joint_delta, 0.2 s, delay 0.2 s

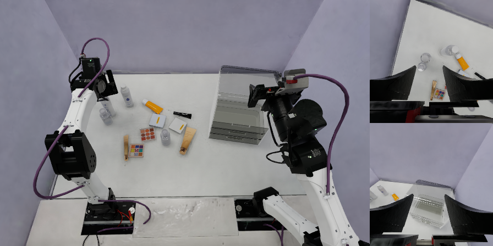R joints 19 47 68 -17 12 -3, 286 -248 438, 99 9 7, 9 -99 5, 86. L joints 3 100 91 -36 -10 -11, 463 354 196, 68 22 -70, 31 -95 1, 76. Camera -156 15 940, 52 -2 -85, -2 -100 1

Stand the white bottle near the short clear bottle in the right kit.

L551454400550599604501
